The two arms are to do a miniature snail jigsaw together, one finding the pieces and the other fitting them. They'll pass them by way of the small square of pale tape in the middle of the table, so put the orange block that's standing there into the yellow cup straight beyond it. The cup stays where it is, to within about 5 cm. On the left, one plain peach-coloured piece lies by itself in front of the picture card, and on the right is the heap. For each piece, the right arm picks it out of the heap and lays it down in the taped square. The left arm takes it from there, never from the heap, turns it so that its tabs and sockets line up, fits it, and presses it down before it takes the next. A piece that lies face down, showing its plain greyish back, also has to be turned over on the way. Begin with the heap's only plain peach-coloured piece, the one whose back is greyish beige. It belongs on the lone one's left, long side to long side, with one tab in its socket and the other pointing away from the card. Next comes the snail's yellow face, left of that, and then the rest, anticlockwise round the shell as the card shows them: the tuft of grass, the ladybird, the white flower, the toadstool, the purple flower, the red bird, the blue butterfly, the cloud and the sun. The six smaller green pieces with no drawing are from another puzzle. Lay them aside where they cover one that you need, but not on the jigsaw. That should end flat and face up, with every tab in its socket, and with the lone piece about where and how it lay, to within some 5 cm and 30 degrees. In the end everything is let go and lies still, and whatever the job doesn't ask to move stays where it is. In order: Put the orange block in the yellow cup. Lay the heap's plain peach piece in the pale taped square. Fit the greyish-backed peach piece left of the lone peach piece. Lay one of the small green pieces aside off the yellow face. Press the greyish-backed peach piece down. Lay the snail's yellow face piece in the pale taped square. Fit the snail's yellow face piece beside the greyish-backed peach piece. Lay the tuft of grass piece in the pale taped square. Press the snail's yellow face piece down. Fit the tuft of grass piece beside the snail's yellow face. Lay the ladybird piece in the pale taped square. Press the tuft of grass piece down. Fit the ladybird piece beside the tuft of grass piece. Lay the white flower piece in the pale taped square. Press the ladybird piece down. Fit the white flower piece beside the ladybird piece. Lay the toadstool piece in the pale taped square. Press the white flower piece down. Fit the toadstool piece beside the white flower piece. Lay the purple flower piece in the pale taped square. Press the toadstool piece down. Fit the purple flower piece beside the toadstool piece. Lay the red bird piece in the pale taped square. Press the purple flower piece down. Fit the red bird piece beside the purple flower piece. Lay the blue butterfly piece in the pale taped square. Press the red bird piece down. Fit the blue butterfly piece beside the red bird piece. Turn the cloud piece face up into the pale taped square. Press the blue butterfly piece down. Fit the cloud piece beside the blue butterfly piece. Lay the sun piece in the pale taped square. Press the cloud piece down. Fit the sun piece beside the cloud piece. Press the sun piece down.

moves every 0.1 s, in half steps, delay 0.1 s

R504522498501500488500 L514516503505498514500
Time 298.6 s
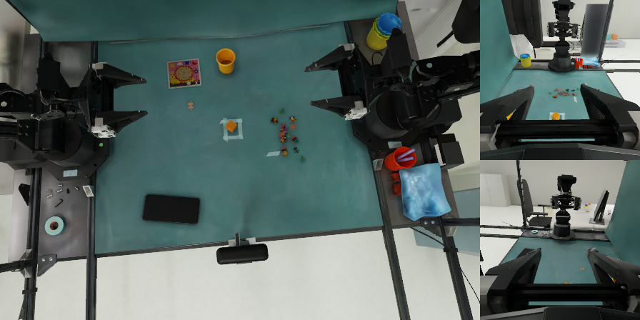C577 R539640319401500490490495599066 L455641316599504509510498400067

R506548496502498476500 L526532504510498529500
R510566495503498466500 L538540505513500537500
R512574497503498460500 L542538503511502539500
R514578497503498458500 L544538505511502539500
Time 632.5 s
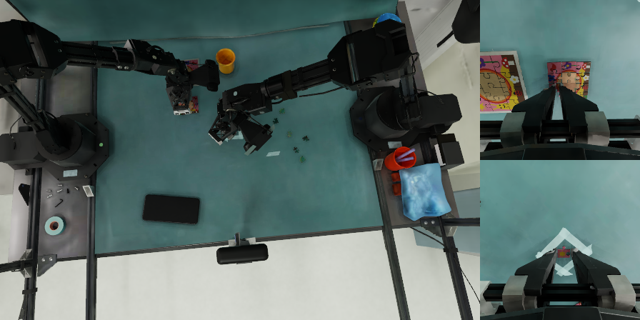C577 R499716322501600500429501429021 L460715346499600499509499400004

R494498500 L498504500
R496500500 L496506498
R496500500 L498506498
R496494500500500502500 L502496502500502500500
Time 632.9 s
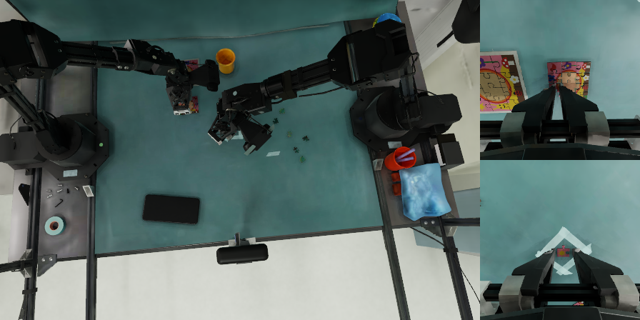C577 R499715322500600500429501429024 L460715346499600499509499400004

R494484500500500504500 L504490502502502498500
R492478497500500506500 L508480505502502494500
R490470499499500508500 L510474507505500492500
R494464502499500508500 L502472504505498490527
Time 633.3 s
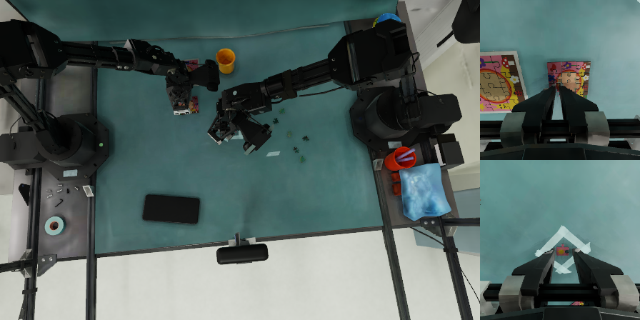C577 R498714322499600500429500429024 L461714346500600500509500400004

R498462502 L494472502505494490526
R517468507500514502531 L474476494507486485515
R533474513498526500531 L459480489507478481500
R555482516498550500518 L447482488508472475500
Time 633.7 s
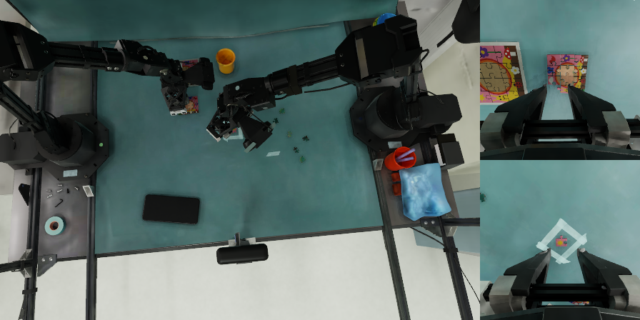C577 R498709322496600500426497432044 L458712345505600502514501401030

R567488521498566500500 L443482490508470473500
R576490526498580498500 L441482489508468473500
R584492528498586498500 L439486487506468474500
R588496529498590498500 L451488490506474478500
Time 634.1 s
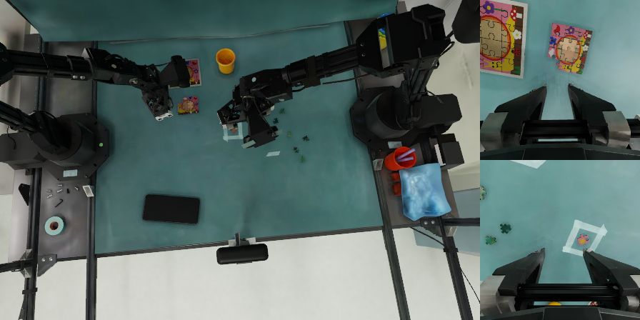C577 R509707326497600500405497470054 L448709342519598508531502405030

R588496531498590498500 L458492493503480482500
R588498527496590498500 L478494498503488488500
R588498529498590498500 L490498501502492494500
R586500527498590498500 L496498504
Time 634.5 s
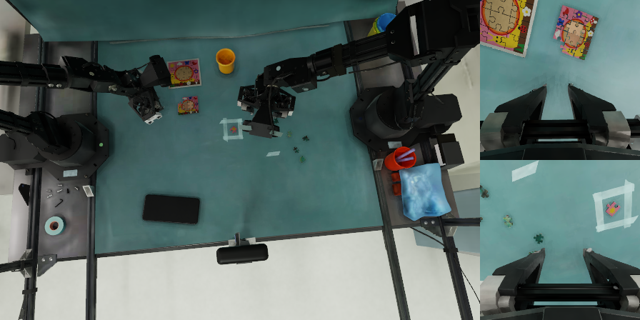C577 R525705332497600500406498534054 L442708340527595513542500409030

R588502527498590498500 L498498504
R586502525498590498500
R586504525498590496500
R584504524498590496500
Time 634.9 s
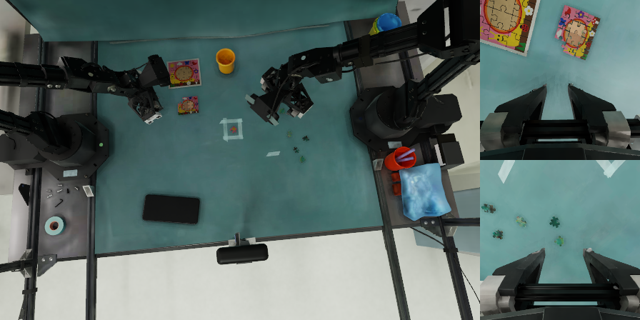C577 R537704337498600500434498576054 L442708341528595513542500409030

R584504524496590496500
R582506524498590498500
R581506522498590496500
R571508517498578496500
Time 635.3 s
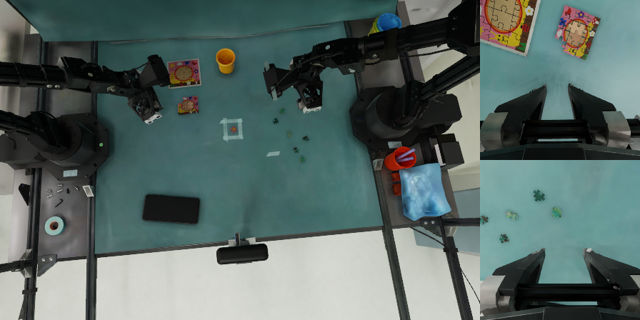C577 R550702342498600500487499599054 L442708341528595513542500409030

R563508513498568496500
R551510510498552496500
R544510505496540494500
R530512500496522494500
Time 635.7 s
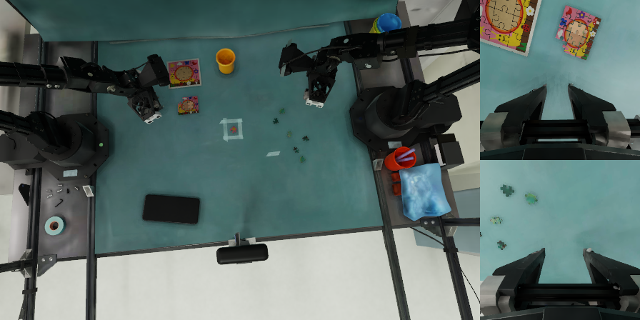C577 R558702345497600501527500596054 L442708341528595514542500409030

R518512497498510496500
R514512495498504496500
R512512495
R510512495498502494500
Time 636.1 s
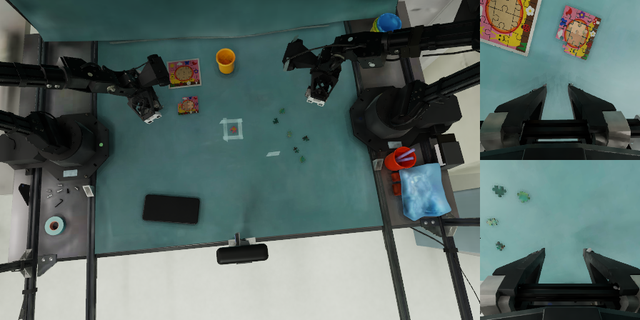C577 R560702346497600501533500594054 L442708341528595514542500409030

R510514495498502494500
R508510497
R506508496
R502506498
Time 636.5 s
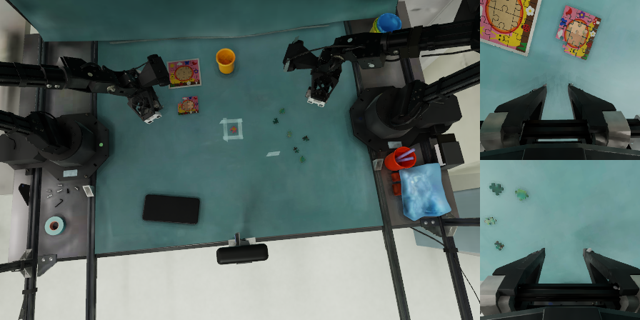C577 R561703346499600500534500594054 L442708341528595514542500409030

hold
hold
hold
hold
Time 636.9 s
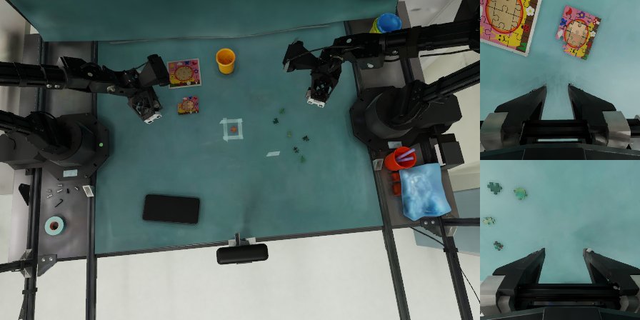C577 R561703346500600500534500594054 L442708341528595514542500409030

L521488492500516504500
L539476485501530508500
L574472478503550512500
L595478467505564516500
L611484460504572520500
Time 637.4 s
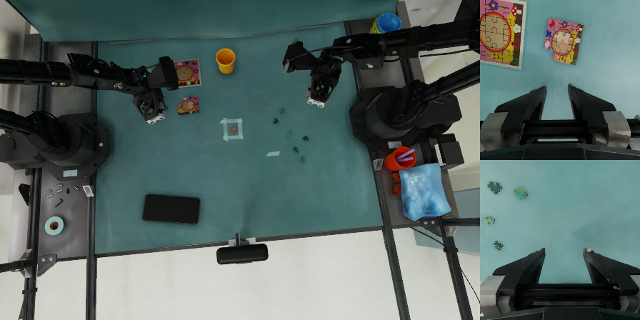C577 R561703345500600500534500594054 L448705339525596510524503403030

L619488459504574520500
L623492459504574520500
L623494459503572518500
L624498457503570518500
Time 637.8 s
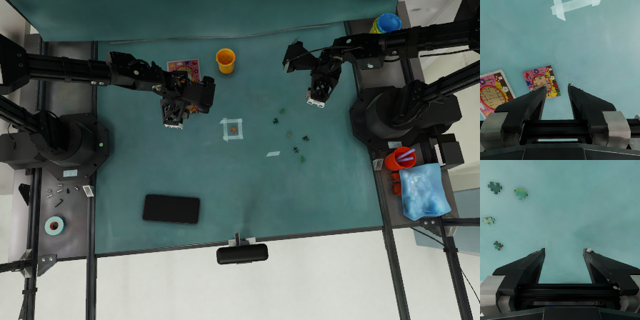C577 R561703345500600500534500594054 L468703332515599503478506403030

L624498455501568518500
L615500459501562516500
L605504460501556514500
L583510468499542510500
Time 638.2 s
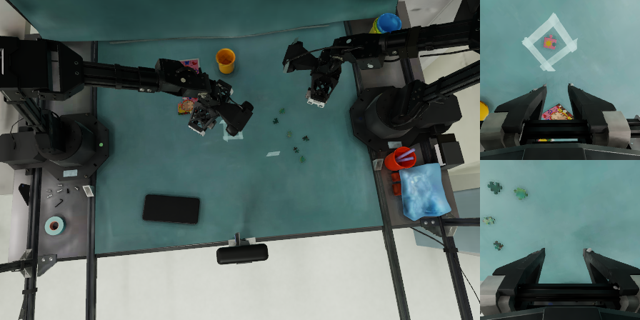C577 R561703345500600500534500594054 L487705326503600500441502419030

L564512475500530506500
L542524481500518502500
L529530486500510498500
L519518489500506496500
